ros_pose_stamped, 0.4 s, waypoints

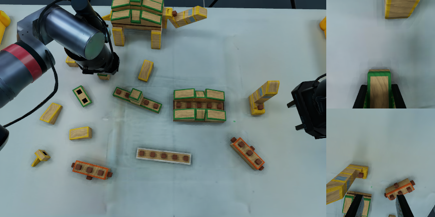R 285 -329 152, 0 0 -100, -98 -18 0, 47. L 469 190 23, 17 -2 -99, -12 -99 0, 31. Camera 154 0 623, 29 0 -96, 2 -100 1
right_pose: {position: {x: 0.2850, y: -0.3285, z: 0.1517}, orientation: {x: -0.767, y: 0.642, z: 0.001, w: 0.001}}
right_gripper: {position: 0.0468}
left_pose: {position: {x: 0.4687, y: 0.1899, z: 0.0232}, orientation: {x: 0.995, y: -0.058, z: 0.084, w: 0.005}}
left_gripper: {position: 0.0313}

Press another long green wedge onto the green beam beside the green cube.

right_pose: {position: {x: 0.2849, y: -0.3285, z: 0.1516}, orientation: {x: -0.767, y: 0.642, z: 0.001, w: 0.001}}
right_gripper: {position: 0.0475}
left_pose: {position: {x: 0.4542, y: 0.1771, z: 0.0725}, orientation: {x: 0.995, y: 0.069, z: 0.077, w: -0.004}}
left_gripper: {position: 0.0000}
